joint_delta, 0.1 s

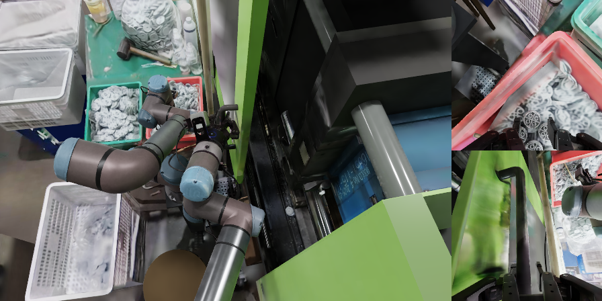R joints 150 -92 105 -170 -83 -2, 186 338 494, 36 85 -38, -92 39 1, 29. L joints 154 -113 149 -127 -90 27, -5 594 72, 2 2 -100, -61 79 0, 42. Camera 103 -173 1318, 8 43 -90, 98 -18 0

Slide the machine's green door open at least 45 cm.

R543626369497488503499 L500500500500500500499
